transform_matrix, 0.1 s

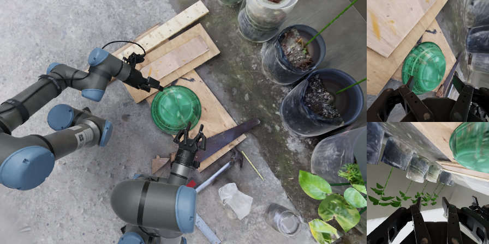R 462 -20 219, 76 64 -9, -62 68 -38, 50. L 404 221 141, 46 -50 -74, 53 -51 68, 88. Camera 339 -129 1202, 9 15 -99, 86 -52 0
right matrix: 0.182 -0.621 0.763 0.462 -0.351 0.683 0.640 -0.020 -0.919 -0.384 -0.093 0.219; gripper: 0.050
left matrix: 0.713 0.530 0.460 0.404 0.701 -0.511 -0.498 0.221 -0.029 0.677 -0.735 0.141; gripper: 0.088

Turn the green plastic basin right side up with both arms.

right matrix: 0.201 -0.607 0.769 0.466 -0.321 0.700 0.638 -0.024 -0.925 -0.375 -0.054 0.220
left matrix: 0.587 0.617 0.524 0.394 0.809 -0.431 -0.399 0.183 -0.020 0.658 -0.753 0.139
